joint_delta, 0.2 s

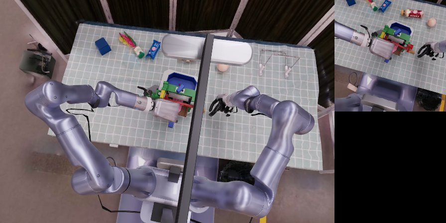R joints 81 -64 5 -83 -63 -28 65, 356 -145 113, -42 77 -48, 69 -7 -72, 40, tips -30 92 116, -48 123 138, -41 79 80, -55 82 68, -71 77 58. L joints -70 -52 -4 -103 -42 -42 -199, 274 53 204, -17 2 -99, -11 -99 0, 21, tips 9 101 119, 30 115 147, 33 77 94, 46 80 80, 63 78 73. Camera 20 15 1177, 28 4 -96, 14 -99 0

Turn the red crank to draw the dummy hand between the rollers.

R519494489495490509506507t500500499i500499500m500500500 L551540481462487502565499l500500500
